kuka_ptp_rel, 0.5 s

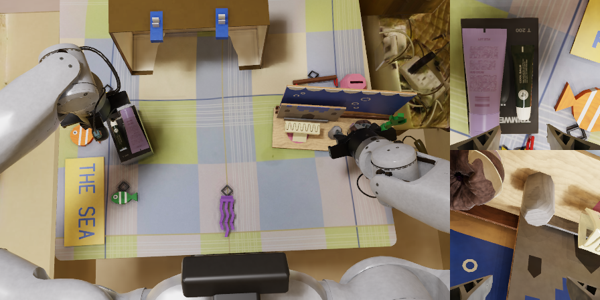R joints 35 -7 -78 -128 -89 -13 32, 346 -280 122, 56 9 -82, -24 97 -6, 41. L joints 8 -27 8 -103 15 -29 -74, 383 261 160, 0 0 -100, -33 94 -1, 26. Camera 91 11 1116, 22 -1 -98, -5 -100 0

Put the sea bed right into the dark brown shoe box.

R: PTP_REL {A1 -13.59, A2 -8.84, A3 5.66, A4 0.32, A5 6.93, A6 16.76, A7 7.74}
R: GRIP(41.7)
L: GRIP(25.6)
